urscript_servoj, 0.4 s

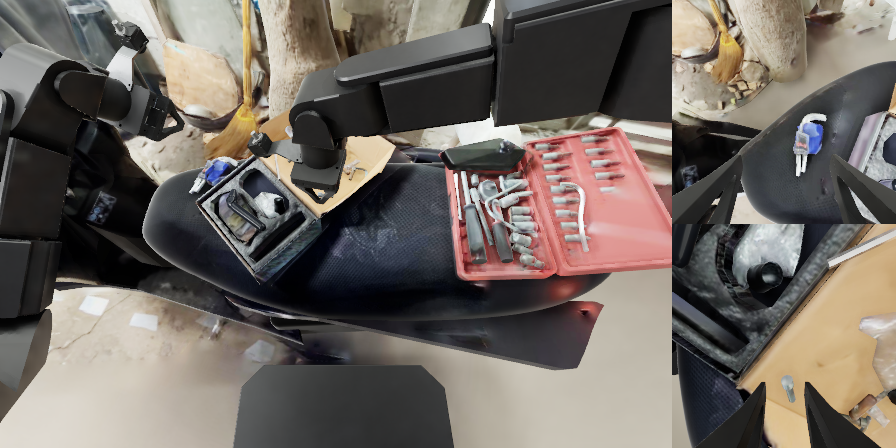R joints -81 7 109 -84 -83 0 69, 521 49 99, -1 1 -100, 98 -19 -1, 30. L joints 27 -33 -5 90 38 -19 -78, 632 325 159, 57 -17 -80, -40 -91 -9, 68. Torso joints 80. Base. Camera 219 27 512, 50 0 -87, 0 -100 1
servoj([-1.4121, 0.1255, 1.8967, -1.4642, -1.4547, -0.0085, 1.2046]) # right
rq_move(179) # right
servoj([0.4758, -0.5727, -0.0915, 1.5682, 0.6606, -0.3374, -1.3565]) # left
rq_move(80) # left
set_torso([0.080])
set_base([0.000, 0.000, 0.0000])

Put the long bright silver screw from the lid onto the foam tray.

servoj([-1.4121, 0.1159, 1.9300, -1.4577, -1.4583, -0.0084, 1.1775]) # right
rq_move(178) # right
rq_move(76) # left
set_base([0.000, 0.000, -0.0001])
